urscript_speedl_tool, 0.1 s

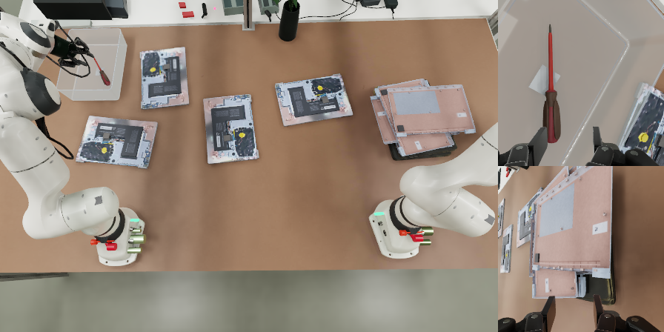R 946 1032 479, -76 62 21, 64 76 8, 42. L -713 1081 838, 36 90 24, 75 -43 50, 49. Camera 1221, -1 95 31, 100 1 0

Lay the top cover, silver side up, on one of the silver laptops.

speedl(in_tool([0.010, 0.106, 0.046, 0.46, 0.01, 0.30]), a=5) # right
rq_move(135) # right
speedl(in_tool([-0.002, -0.003, 0.003, 0.00, 0.00, 0.00]), a=5) # left
rq_move(115) # left
